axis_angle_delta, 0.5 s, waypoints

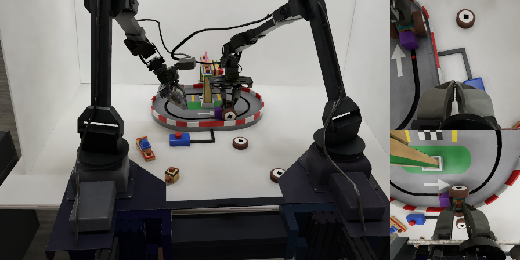R 405 -81 79, 0 1 -100, 1 -100 -1, 13. L 339 80 114, -16 -51 -85, -97 22 5, 0. Camera -723 124 713, 84 -6 -55, -7 -100 0

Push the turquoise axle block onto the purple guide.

right rotation: -0.56 0.82 0.14 0.1; gripper: 0.0
left position: 6.4 -6.7 -5.6; rotation: -0.93 0.05 0.38 34.3
